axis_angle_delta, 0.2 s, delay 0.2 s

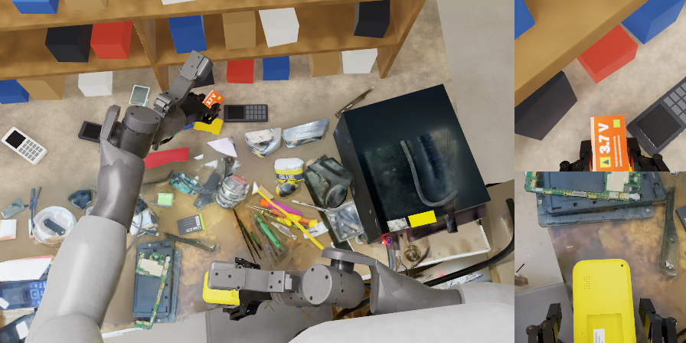R 195 127 50, 11 63 -77, 98 -18 0, 72. L 591 140 43, 54 -44 -71, -63 -77 0, 32. Camera 132 83 931, 31 -3 -95, -11 -99 0

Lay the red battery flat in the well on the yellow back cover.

right position: 0.3 -0.2 1.1; rotation: -0.54 -0.31 -0.78 0.1; gripper: 7.2
left position: -0.4 0.2 2.2; rotation: -0.39 -0.69 0.61 0.4; gripper: 2.6
